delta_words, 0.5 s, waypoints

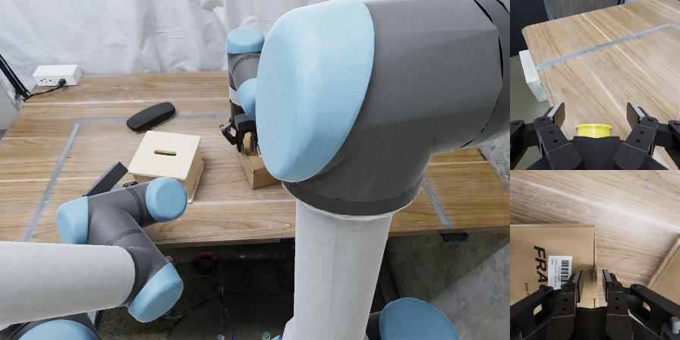R -17 620 618, 0 100 1, -94 0 -34, 24. L -349 651 437, -70 62 34, 43 -1 90, 72. Camera 736, 0 76 65, 100 -1 0

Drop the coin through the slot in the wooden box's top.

R left 1 down 5 near 1 tipaway 0 open 1 L right 0 close 1
